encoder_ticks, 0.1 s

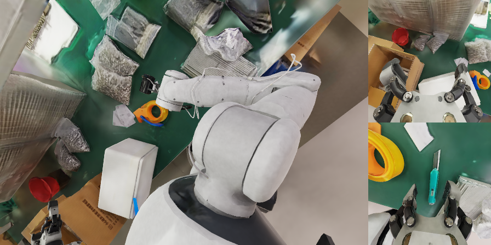R joints -112 -63 91 -132 -70 18 83, 248 -279 59, 28 1 -96, 0 -100 -1, 68. L joints 70 -54 -86 -136 57 23 -80, 459 242 365, 83 -12 -54, -15 -99 -1, 120. Camera 60 -304 749, 14 21 -97, -93 -30 -20
774,1329,3083,545,1247,2252,2995,68,2840,1437,1074,498,2701,2308,1142,120

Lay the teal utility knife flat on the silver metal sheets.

768,1360,3073,552,1270,2284,2994,64,2840,1437,1074,498,2701,2308,1142,120
